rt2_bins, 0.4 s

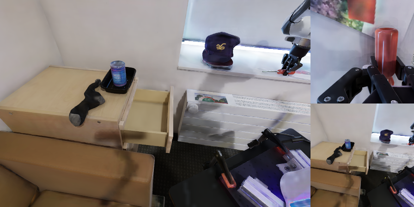R 459 -634 56, 3 -6 -100, -87 49 -5, 33. Camera 67 422 480, 67 -34 -66, -42 -91 5

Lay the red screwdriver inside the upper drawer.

0 128 128 130 128 128 128 255
